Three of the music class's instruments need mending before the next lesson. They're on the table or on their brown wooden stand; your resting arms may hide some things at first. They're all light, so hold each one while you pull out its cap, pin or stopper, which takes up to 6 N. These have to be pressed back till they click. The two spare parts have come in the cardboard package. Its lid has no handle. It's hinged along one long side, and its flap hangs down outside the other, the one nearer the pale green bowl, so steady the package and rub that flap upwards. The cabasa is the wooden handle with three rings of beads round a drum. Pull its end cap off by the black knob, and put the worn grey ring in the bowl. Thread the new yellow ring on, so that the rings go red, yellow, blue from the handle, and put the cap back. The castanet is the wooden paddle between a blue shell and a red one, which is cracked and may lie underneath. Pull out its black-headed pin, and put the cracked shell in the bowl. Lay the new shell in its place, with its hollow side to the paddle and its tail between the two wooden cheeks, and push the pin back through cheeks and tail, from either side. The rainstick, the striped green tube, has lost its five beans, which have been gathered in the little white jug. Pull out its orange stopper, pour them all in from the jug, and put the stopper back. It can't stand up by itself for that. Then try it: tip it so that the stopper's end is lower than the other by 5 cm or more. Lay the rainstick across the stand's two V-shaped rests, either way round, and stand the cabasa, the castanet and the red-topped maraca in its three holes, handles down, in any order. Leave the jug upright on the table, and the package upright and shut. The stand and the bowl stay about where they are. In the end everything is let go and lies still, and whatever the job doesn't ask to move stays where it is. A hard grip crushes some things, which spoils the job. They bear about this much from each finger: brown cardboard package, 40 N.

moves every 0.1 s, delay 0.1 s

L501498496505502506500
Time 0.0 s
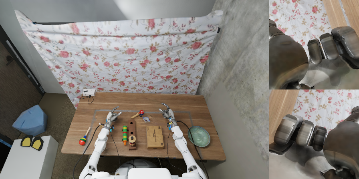C547 R565778448411490544463462415095e607768305 L470788444593493537470546584095e430767305

L501497491510503512500
L501497490512503515494
L501498490512504515494
L501498490512504514500
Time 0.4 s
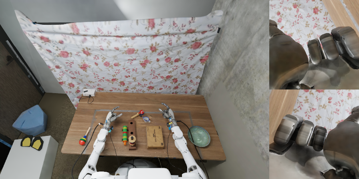C547 R565778448411490544463462415095e607768305 L471786441594503533468528590091e429766305

L500498491512504514500
L501498490512504515500
L500498491512503515500
L500498491512503515493
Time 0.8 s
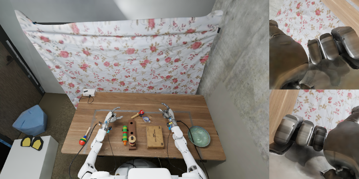C547 R565778448411490544463462415095e607768305 L472785436594518529469506595090e428764308

L500499490512504514493
L500499491513504514494
L499500492513503515500
L500500491512503515500
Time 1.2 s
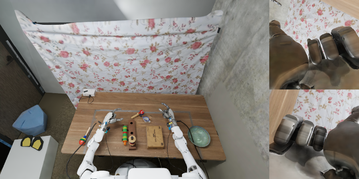C547 R565778448411490544463462415095e607768305 L473785432590532529476483595080e426762312

L500499491512504514500
L500500490512504514500
L499501492512503514500
L499502491513503515494
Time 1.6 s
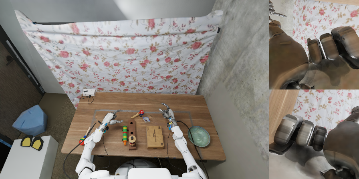C547 R565778448411490544463462415095e607768305 L474786428584545530487463592080e424759314

L500500491513504515494
L500500491513504514494
L500501491513504514500
L501503491513504514500
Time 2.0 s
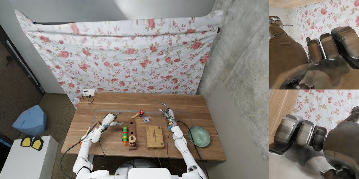C547 R565778448411490544463462415095e607768305 L475788423575557535502446584071e420756314

L500504491513504514500
L501506490512503514500
L501507490512503515500
L502509488513504515494
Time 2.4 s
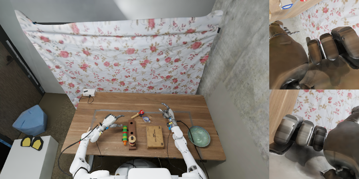C547 R565778448411490544463462415095e607768305 L475791420564564542519434573070e416754312

L502509489513504514494
L502510488512504514494
L503512487512504515500
L503513487512504515500
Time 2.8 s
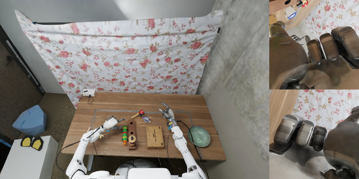C547 R565778448411490544463462415095e607768305 L476795416552568551537428559061e413752308

L503513487512505514500
L503514487512505514500
L503515488512504514500
L504515487512504514500
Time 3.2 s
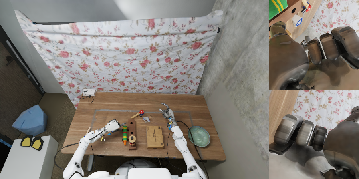C547 R565778448411490544463462415095e607768305 L476800411541569560555429544060e410751304

L504516486512504515500
L504515487511504514500
L503513488509504511500e497501489
L503511490507503508500
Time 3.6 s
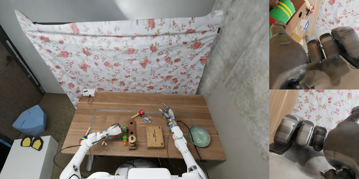C547 R565778448411490544463462415095e607768305 L477806407530565569571436529060e407750299

L501504495504501504500
L501503497504501504500
L500504497505501505500
L501505496505501505500
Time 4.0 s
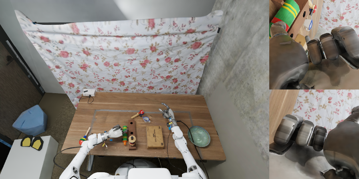C547 R565778448411490544463462415095e607768305 L478809405527563573577440523060e407750297

L501506495504502505500
L501507495504502506500
L501505496503501504500
L501502497
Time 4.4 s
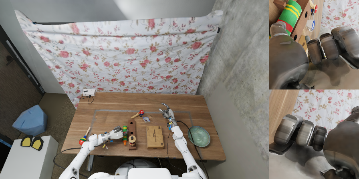C547 R565778448411490544463462415095e607768305 L478811404524560576581445518060e406750295

L500501498
hold
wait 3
L502508505
L503515509
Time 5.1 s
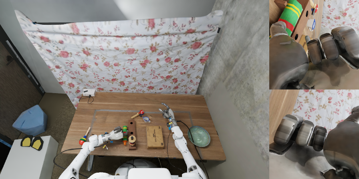C547 R565778448411490544463462415095e607768305 L478812403524560577582445517060e407750295

L504516510
L503512509
L503509508
L502507507
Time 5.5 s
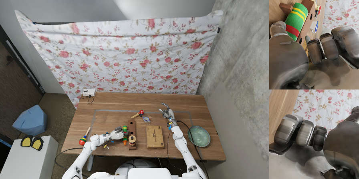C547 R565778448411490544463462415095e607768305 L479818406524560577582445517060e410753299

L502506506
L502506505e502499509
L502506505e502498509
L501507504
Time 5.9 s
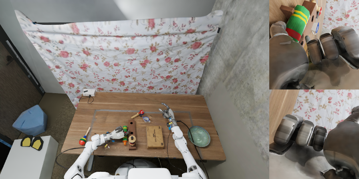C547 R565778448411490544463462415095e607768305 L480820408524560577582445517060e412754301

L500505504
L501502502500500500460
L501500501500500500460
L501500501500500500465
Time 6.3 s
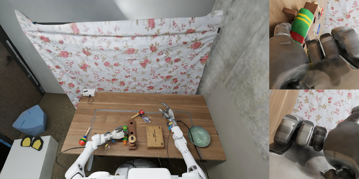C547 R565778448411490544463462415095e607768305 L480822409524560577582445518037e412754303

L501500501500500500467
L501500501500500500467
L501500500500500500467
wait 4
R490500489501500499492 L500491500
R479500478501500498492 L500481500
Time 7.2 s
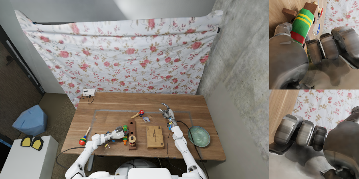C547 R565778448411490544462462415093e607768305 L480821409523560577582446518036e412754303

R474502472501499498500 L499476500
R474504471501499498486 L490479501498497500490
R474503471501500497485 L483484500495494499490
R474502472501500497495 L480486499495493500490
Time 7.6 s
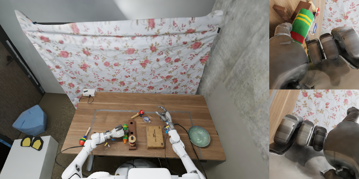C547 R556777439411492544461466415075e607770297 L479814409522562575581445522036e408751300

R474502471500499498492 L478489498494491500490
R474503471500499498490 L477490497493490499490
R474503472501499498500 L478493497492491500490e486482490
R474503472501499498493 L479493497492491500490e487481492
